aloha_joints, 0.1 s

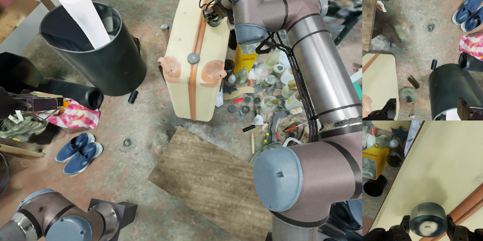R joints 108 -38 33 -117 -85 -8, 855 47 599, 48 25 -84, -47 88 0, 56. L joints 72 -127 113 -102 -81 -16, 369 462 730, 48 0 -88, -1 100 0, 87. Camera 228 31 1129, 31 13 -94, 17 -98 -8
[1.253, -2.224, 1.967, -1.786, -1.415, -0.286, 1.00, 1.890, -0.661, 0.578, -2.045, -1.475, -0.136, 0.64]

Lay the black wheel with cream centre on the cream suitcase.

[1.253, -2.224, 1.967, -1.786, -1.415, -0.286, 1.00, 1.892, -0.657, 0.579, -2.051, -1.477, -0.134, 0.18]
